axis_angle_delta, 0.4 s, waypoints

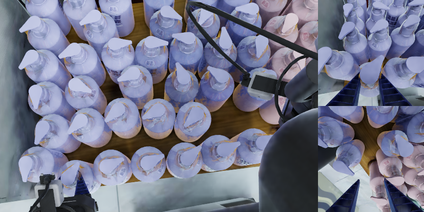R 215 -183 246, 0 1 -100, 85 -53 0, 53. L 166 286 195, 76 -6 -64, -7 -100 1, 34. Camera 129 103 978, 20 -3 -98, -17 -99 0

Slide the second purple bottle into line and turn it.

right position: 0.0 0.0 0.0; gripper: 5.3
left position: 0.6 0.2 0.0; rotation: 0.02 0.01 -1.00 15.9; gripper: 0.0
